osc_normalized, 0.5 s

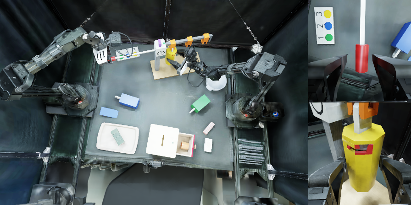R 256 -37 150, 48 87 -12, 88 -48 2, 52. L 172 271 233, 9 -28 -96, -96 -29 -1, 39. Camera -275 21 1054, 27 2 -96, 7 -100 0

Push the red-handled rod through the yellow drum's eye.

[-0.001, 0.003, 0.064, 0.000, 0.000, 0.000, 0.66, 0.001, 0.002, -0.006, 0.000, 0.000, 0.000, -0.23]
